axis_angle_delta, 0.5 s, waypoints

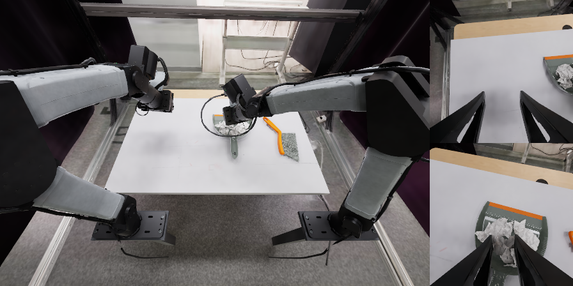R 389 -5 82, 61 18 -77, 29 -96 1, 36. L 376 250 144, 56 -5 -83, -9 -100 0, 57. Camera -83 65 553, 58 -1 -81, 0 -100 1

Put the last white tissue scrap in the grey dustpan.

right position: -0.5 -0.1 -1.8; rotation: -0.53 0.85 0.04 0.4; gripper: 2.6
left position: 0.0 0.0 0.0; gripper: 5.8
